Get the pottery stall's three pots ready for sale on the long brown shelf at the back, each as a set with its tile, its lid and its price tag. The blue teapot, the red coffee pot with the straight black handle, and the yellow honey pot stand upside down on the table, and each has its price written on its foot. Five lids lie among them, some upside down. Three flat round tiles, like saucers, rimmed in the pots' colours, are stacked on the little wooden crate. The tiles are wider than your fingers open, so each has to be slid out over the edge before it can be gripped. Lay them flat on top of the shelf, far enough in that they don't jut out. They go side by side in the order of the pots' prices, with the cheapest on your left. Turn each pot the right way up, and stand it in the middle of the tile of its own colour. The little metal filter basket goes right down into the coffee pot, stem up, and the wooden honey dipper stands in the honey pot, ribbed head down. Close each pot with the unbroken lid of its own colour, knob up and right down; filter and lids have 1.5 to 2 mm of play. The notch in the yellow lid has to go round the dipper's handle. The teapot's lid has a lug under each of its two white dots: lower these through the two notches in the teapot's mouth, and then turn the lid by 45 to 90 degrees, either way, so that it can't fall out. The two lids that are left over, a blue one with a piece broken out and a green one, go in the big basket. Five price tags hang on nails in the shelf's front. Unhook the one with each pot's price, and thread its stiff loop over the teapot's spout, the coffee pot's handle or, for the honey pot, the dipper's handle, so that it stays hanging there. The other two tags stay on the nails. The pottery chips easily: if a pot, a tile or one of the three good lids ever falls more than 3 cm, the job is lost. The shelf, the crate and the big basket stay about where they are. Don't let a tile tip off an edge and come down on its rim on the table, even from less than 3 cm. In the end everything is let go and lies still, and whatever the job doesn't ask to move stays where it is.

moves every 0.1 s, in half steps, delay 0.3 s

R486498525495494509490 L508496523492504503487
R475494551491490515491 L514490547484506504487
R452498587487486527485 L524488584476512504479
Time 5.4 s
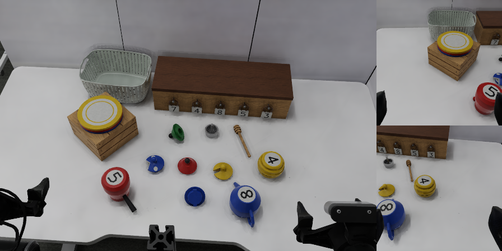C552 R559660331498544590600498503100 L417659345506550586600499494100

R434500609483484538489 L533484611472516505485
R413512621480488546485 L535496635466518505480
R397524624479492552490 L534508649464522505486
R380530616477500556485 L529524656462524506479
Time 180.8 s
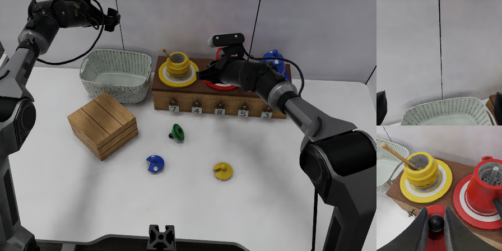C552 R509662428464557574593515534014 L440650464519558579596504474099

R538498520499508488490
R521494508499504494490
R510492503
R506492501
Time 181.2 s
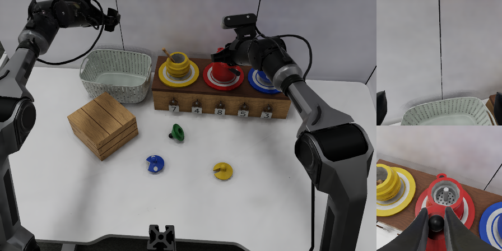C552 R521661438477562575596503527014 L440650464519558579596504474099

R508492501
R508492499
R506494499
R504494500
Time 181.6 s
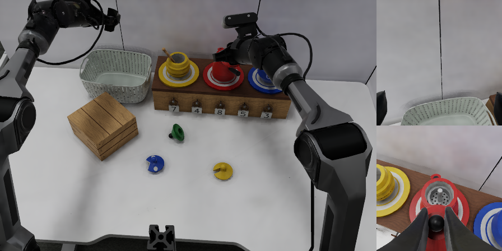C552 R521661438478562575596502527014 L440650464519558579596504474099

R502494500
R502496500
hold
hold
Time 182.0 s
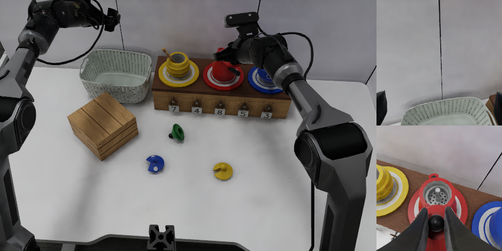C552 R522660438478563575597502526014 L440650464519558579596504474099

R497498508
R494498517
R491500533
R488508541
R486512544
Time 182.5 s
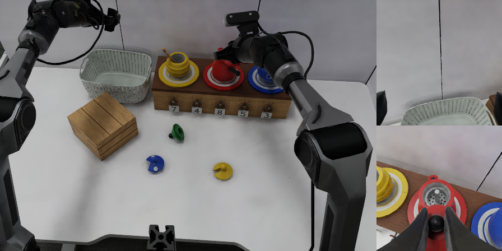C552 R522659439478562575597502526014 L440650464519558579596504474099

R488514539
R491512531
R492510525
R492510521
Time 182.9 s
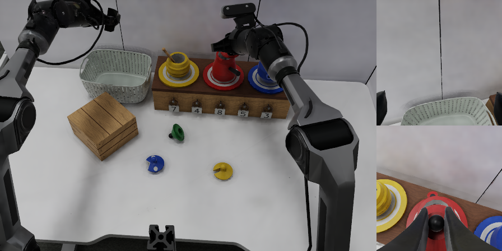C552 R520659446479562576597502525014 L440650464519558579596504474099

R494510517
R495510511
R496508504
R496508500
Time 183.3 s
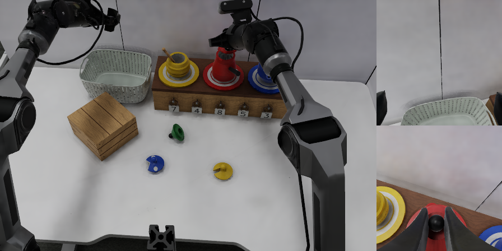C552 R520660450479562576597502525014 L440650464519558579596504474099

R496506500
R496512500
R496518500
R496522500
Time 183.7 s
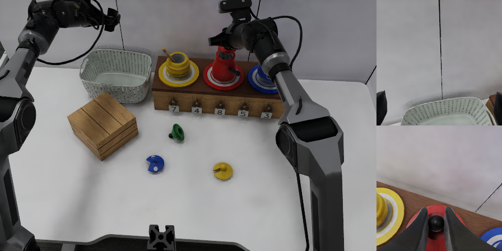C552 R519660451479562576597502525014 L440650464519558579596504474099

R496524500
R496516502
R496508502
R496502502
R496504502
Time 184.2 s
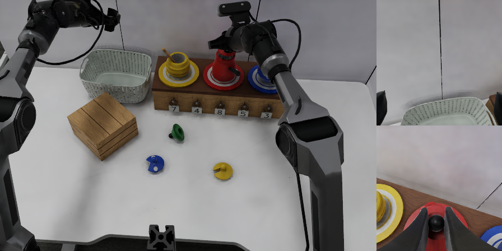C552 R519663451479563575597502525014 L440650464519558579596504474099

R496504500
R498504500
R498504500
hold
R498496500
